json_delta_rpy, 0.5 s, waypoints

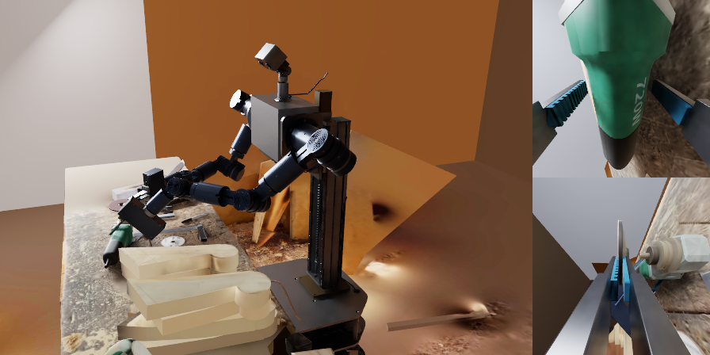R 669 -100 142, 82 56 -5, -2 -6 -100, 5. L 733 25 44, 66 -28 -70, -68 20 -71, 78. Base. Camera 833 1747 886, -35 -87 -34, -93 37 0

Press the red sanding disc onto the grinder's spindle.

{"right": {"position": {"x": -3.5, "y": -4.2, "z": -14.4}, "rotation": {"roll": 0.1, "pitch": -0.1, "yaw": -0.1}, "grip": 0.00}, "left": {"grip": 0.42}}
